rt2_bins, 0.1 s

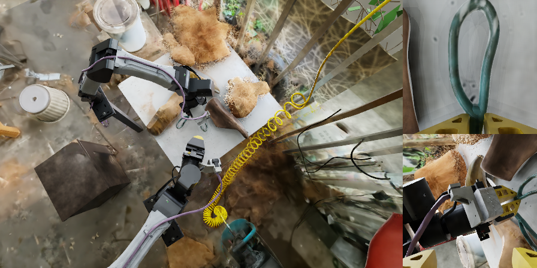R 281 -139 196, 67 60 -43, -32 -29 -90, 50. L 353 -11 42, -1 -40 -92, -100 3 -1, 9. Camera 236 -235 912, 10 16 -98, 85 -53 0

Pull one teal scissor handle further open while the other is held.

0 128 128 128 128 128 128 119 128 128 128 128 128 128 255
